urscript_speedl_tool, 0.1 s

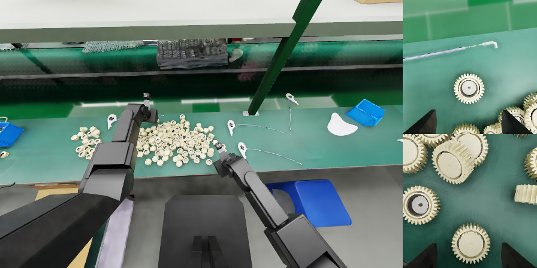R 95 615 187, -21 91 36, 87 0 50, 50. L -273 582 437, 3 90 43, 100 0 -8, 49. Base. Camera 645, 0 87 50, 100 0 0

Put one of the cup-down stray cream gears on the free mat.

speedl(in_tool([0.001, 0.008, 0.016, -0.04, 0.06, -0.03]), a=5) # right
rq_move(127) # right
speedl(in_tool([0.000, 0.000, 0.000, 0.00, 0.00, 0.00]), a=5) # left
rq_move(128) # left
set_base([0.000, 0.000, 0.00])
